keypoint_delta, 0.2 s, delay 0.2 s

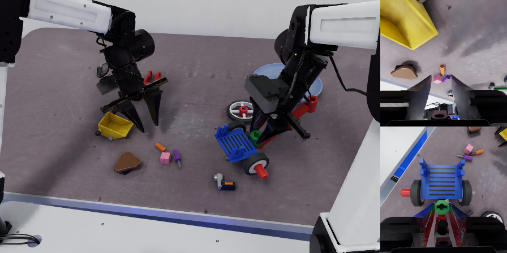R 131 449 480, -39 92 -6, -38 -10 92, 24. L -102 494 567, 33 88 -35, 76 -2 65, 35. Camera 550, -1 66 75, 100 1 0

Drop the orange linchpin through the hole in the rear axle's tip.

R500500500495499512505501488 L499502503497501499508498500
